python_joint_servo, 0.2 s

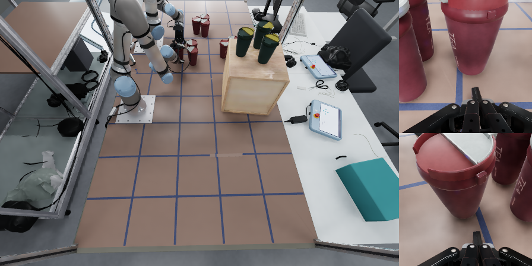R joints 118 -67 143 -196 -63 -39, 290 71 47, 17 61 -77, 96 -27 0, 0. L joints -45 -96 -149 -72 54 151, 288 246 38, -1 -83 -55, -100 0 0, 0. Camera 422 -1121 993, 2 48 -87, 100 -2 1
right.servo_j([2.062, -1.175, 2.501, -3.416, -1.104, -0.675])
right.gripper.move(0.000)
left.servo_j([-0.789, -1.682, -2.608, -1.255, 0.949, 2.641])
left.gripper.move(0.000)

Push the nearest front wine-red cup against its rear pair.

right.servo_j([2.213, -1.060, 2.531, -3.674, -1.187, -0.477])
left.servo_j([-0.735, -1.803, -2.717, -1.231, 0.948, 2.810])
